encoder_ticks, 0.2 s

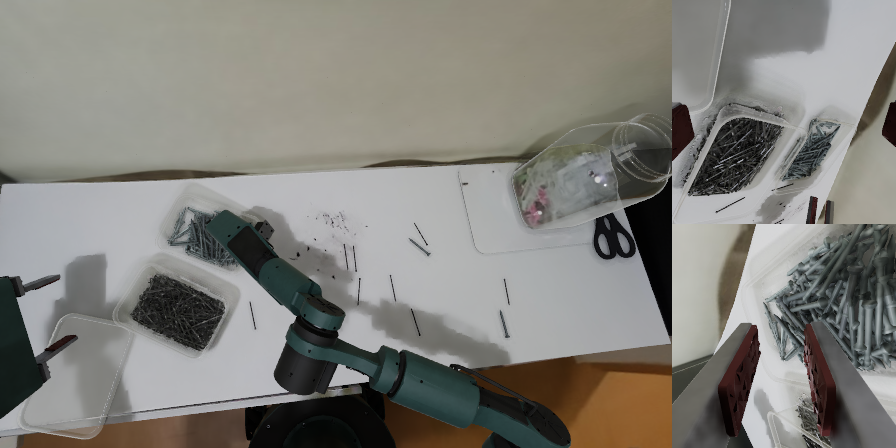R joints 149 -123 26 37 19 -48 -60, 549 148 82, 55 50 -67, -51 -44 -74, 19. L joints -112 -110 89 -131 11 125 -86, 444 383 124, 45 -19 -88, 89 7 44, 86. Camera 382 38 697, 27 -12 -96, -11 -99 10
3740,648,2343,2474,2267,1502,1361,19,773,800,3063,562,2172,3472,1074,86

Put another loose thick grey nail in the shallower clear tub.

3740,648,2343,2473,2267,1502,1361,20,773,800,3063,562,2172,3472,1074,86
